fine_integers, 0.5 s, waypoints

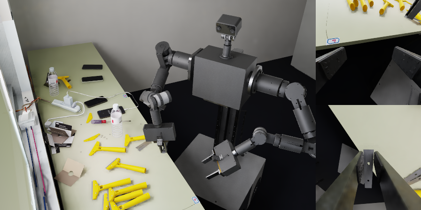R 482 -129 67, -5 19 -98, 39 -90 -19, 18. L 494 132 77, 40 -63 -66, -76 -63 14, 86. Base. Camera 1604 560 1258, -69 -45 -56, -54 84 0
48221,-12939,6721,-28863,-5983,240,1779,49381,13250,7684,23039,-9941,9344,8600,0,0,0

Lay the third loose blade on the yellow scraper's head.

48246,-12186,6787,-28633,-6512,215,1358,49376,13258,7658,23067,-9931,9329,8532,-27,-5,-5
